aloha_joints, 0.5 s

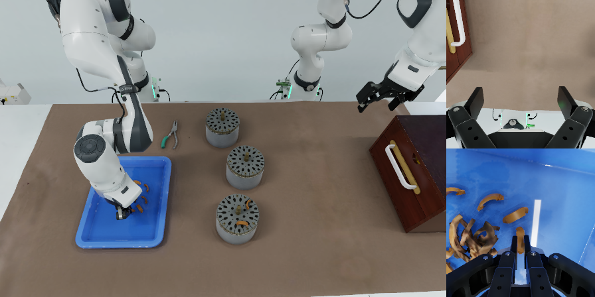R joints -2 29 8 -102 -4 131 -90, 657 -347 24, 0 0 -100, 99 15 0, 10. L joints -2 -1 -3 -94 -1 86 -4, 518 393 330, -14 0 -99, 4 -100 0, 88. Camera 1037 -77 865, -59 5 -80, 5 100 3
[-0.043, -0.017, -0.058, -1.641, -0.013, 1.497, -0.075, 1.00, -0.037, 0.498, 0.134, -1.772, -0.078, 2.284, -1.572, 0.12]

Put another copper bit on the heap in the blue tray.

[-0.043, -0.017, -0.058, -1.641, -0.013, 1.497, -0.075, 1.00, -0.042, 0.488, 0.139, -1.781, -0.080, 2.276, -1.567, 0.01]
